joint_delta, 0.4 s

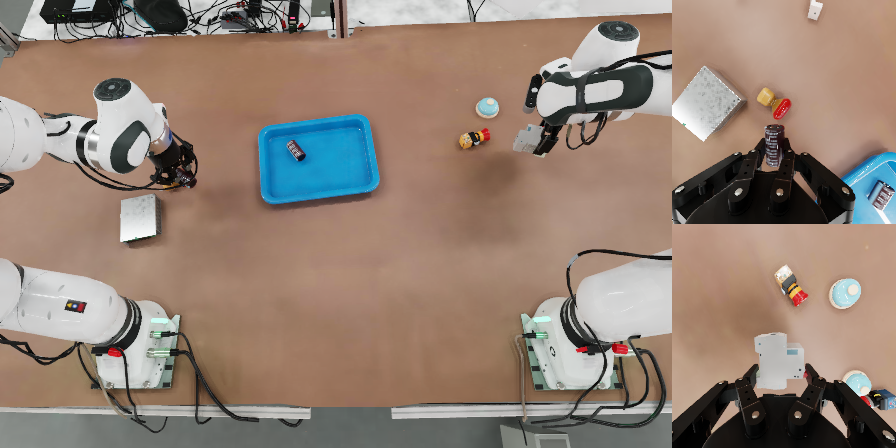R joints 5 2 -5 -143 0 145 -68, 467 -516 106, 0 0 -100, 94 -34 0, 77. L joints -10 -5 -4 -156 2 151 -70, 391 439 94, 1 2 -100, 82 -57 0, 32. Camera -144 -28 1029, 38 5 -92, 0 -100 -6

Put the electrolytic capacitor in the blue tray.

R500500500500500500500460 L498469497484471484522468
